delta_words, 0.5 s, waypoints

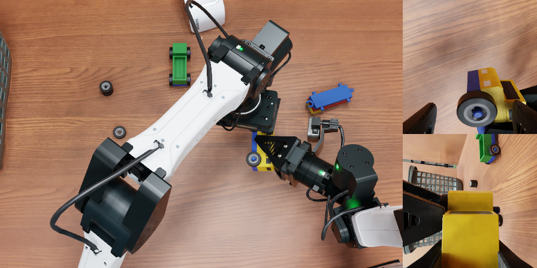R 129 803 261, -80 22 55, 25 97 -3, 31. L 109 778 293, 23 97 -3, 94 -23 -25, 55. Camera 916, 2 94 33, 100 -2 0

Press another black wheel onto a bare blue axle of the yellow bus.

R left 1 up 3 away 1 tipaway 1 ccw 1 close 31 L left 12 up 37 away 1 tipaway 0 open 1
